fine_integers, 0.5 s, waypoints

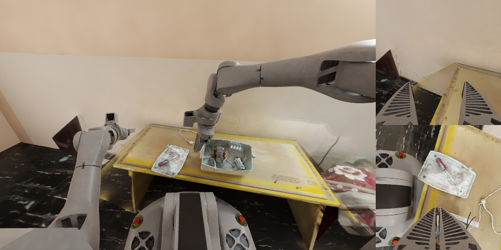R 324 -33 149, 17 19 -97, 98 2 18, 6. L 492 372 151, 87 17 -46, 19 -98 0, 119. Base. Camera -246 25 607, 87 -3 -49, -2 -100 1
32389,-3275,14931,-21576,-22371,-4061,558,49215,37170,15118,-25902,-2509,-15810,11913,0,0,0

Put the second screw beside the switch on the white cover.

34206,4507,9293,-20729,-23355,-4763,0,49204,37184,15134,-25893,-2507,-15813,11913,0,-1,0
